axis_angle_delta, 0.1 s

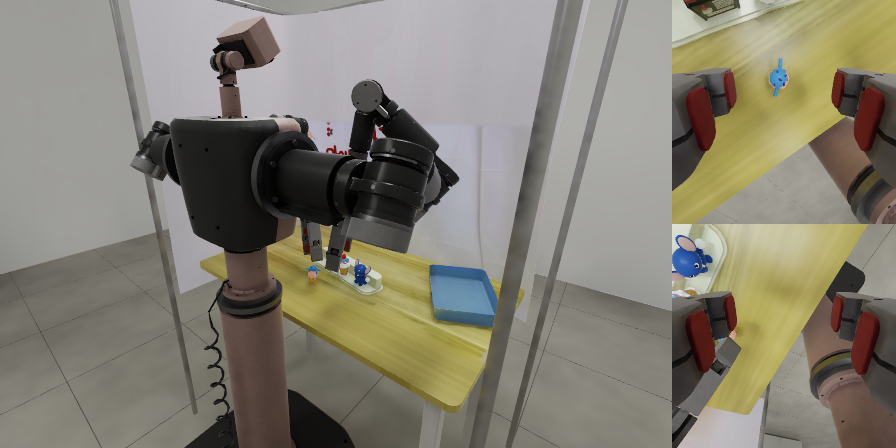R 209 -122 181, -7 15 -99, -92 -39 1, 105. L 290 58 102, -13 -22 -97, -55 -80 25, 106. Camera -414 -637 572, 72 61 -34, 64 -76 0

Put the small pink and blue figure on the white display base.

right position: 0.0 0.0 0.0; gripper: 10.6
left position: 0.0 0.0 0.0; rotation: 0.65 0.67 0.36 0.2; gripper: 10.6
